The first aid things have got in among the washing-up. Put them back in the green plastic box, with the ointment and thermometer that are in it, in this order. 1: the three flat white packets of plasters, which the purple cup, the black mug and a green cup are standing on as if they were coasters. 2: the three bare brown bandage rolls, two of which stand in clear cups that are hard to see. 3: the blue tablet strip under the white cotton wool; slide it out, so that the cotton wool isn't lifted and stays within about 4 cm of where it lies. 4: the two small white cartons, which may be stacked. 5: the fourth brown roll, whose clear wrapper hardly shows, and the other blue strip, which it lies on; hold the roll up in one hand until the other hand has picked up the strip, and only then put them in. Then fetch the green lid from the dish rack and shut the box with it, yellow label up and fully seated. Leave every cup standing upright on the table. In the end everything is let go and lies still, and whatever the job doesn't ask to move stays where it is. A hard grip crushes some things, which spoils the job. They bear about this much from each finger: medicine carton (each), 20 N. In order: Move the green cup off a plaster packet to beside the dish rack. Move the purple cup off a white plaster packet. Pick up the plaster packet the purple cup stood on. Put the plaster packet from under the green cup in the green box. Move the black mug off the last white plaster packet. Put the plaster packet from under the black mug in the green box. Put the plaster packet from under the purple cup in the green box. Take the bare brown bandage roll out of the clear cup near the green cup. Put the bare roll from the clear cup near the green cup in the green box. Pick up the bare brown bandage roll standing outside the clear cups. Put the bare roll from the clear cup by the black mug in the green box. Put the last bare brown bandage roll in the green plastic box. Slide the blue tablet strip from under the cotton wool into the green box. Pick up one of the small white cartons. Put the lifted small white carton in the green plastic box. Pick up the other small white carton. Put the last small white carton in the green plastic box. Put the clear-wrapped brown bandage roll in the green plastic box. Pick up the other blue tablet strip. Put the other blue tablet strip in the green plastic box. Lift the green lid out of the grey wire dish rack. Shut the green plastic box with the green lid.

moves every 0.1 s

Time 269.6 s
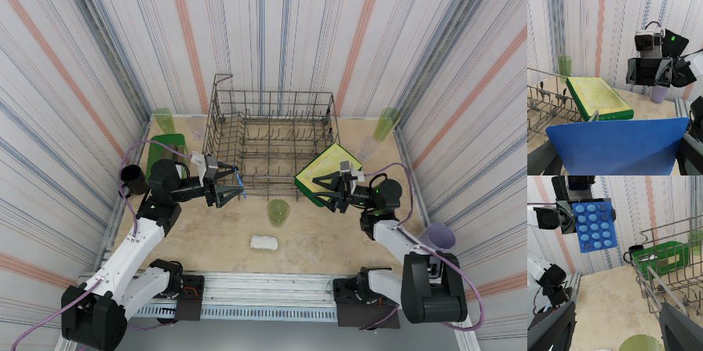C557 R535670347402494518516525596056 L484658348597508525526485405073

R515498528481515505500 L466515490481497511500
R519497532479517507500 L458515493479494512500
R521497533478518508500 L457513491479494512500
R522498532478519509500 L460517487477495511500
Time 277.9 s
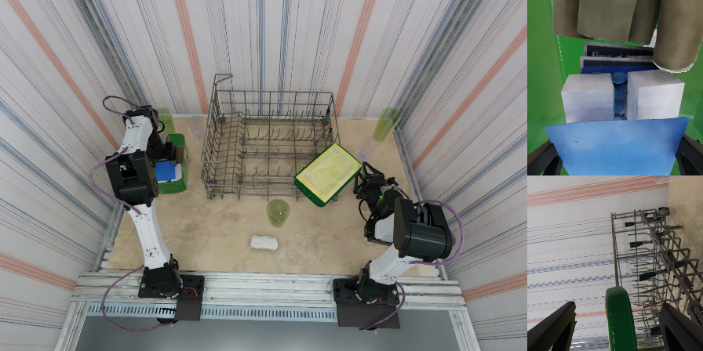C557 R583698384483502599487599496056 L408717397501600496599499513073

R487497505501503499500 L500508503
R493497504501503499500 L500505504501502500514
R499497503501503499500 L500505502501502500508
R504497502501503499500 L500505502
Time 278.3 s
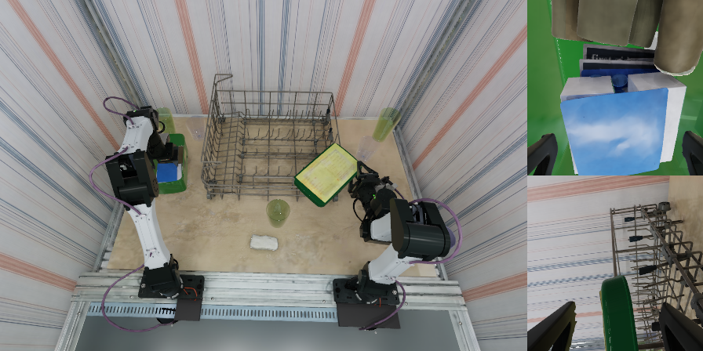C557 R580698385484502599487599496056 L407718398501600496599499513082

R504497502 L500505502
R502497502 L500505502
R502497502 L500505502
R501497502 L500505502
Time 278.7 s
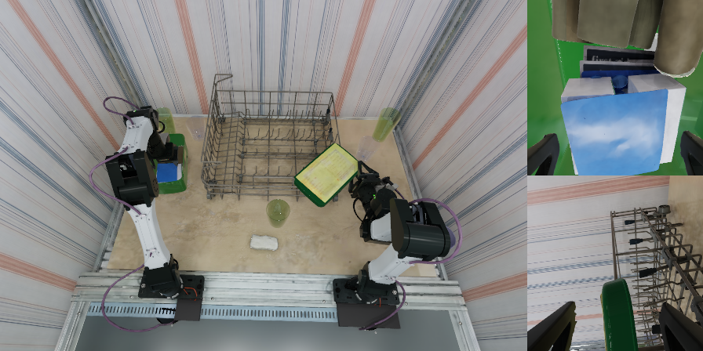C557 R580698385485502599487599496056 L407718398501600497599499513081

R501497501501500499460 L500505501
R501496501501500499460 L501504500
R501496501501500499464 L501488500502501500500
R501496501501500499484 L501472501504501501500
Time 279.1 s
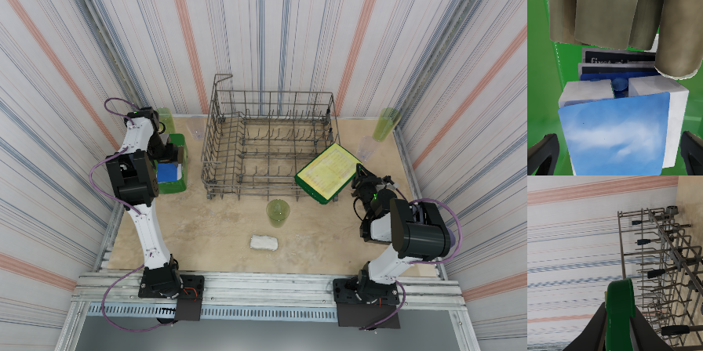C557 R580696385486499599487599499012 L407719398501600497599499512081

R500503502498500500488 L501457498506501501500
R500503501497500500488 L502443496509501502500
R500503501497500500489 L502434493510501502500
R500502501 L503433488515507504479
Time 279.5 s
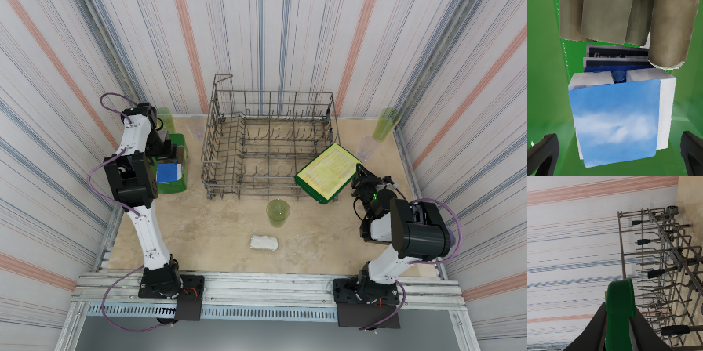C557 R580696385486499599487599500012 L408711398500600501599500510076

R500502502 L504437484519512506479
R502491502 L505447478521516507489
R503481502 L504454481523518508500
R504470502 L502459486525519509500
